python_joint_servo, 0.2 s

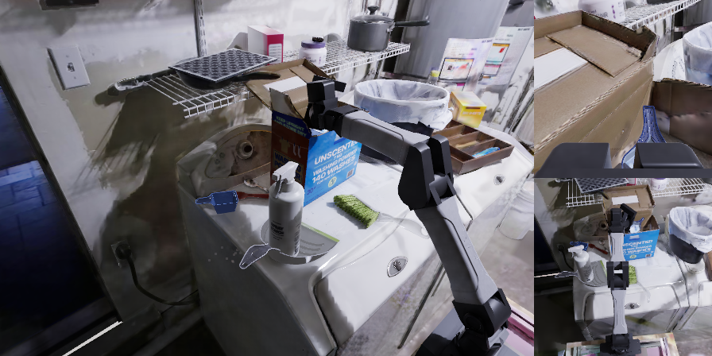R joints -4 135 134 -16 38 22, 642 -137 206, 71 -67 -24, -71 -68 -19, 1. Camera 17 535 610, 65 -50 -57, -61 -79 1
arm.servo_j([-0.072, 2.364, 2.334, -0.276, 0.661, 0.391])
arm.gripper.move(0.001)

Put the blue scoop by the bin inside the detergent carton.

arm.servo_j([-0.079, 2.365, 2.329, -0.305, 0.652, 0.397])
arm.gripper.move(0.000)
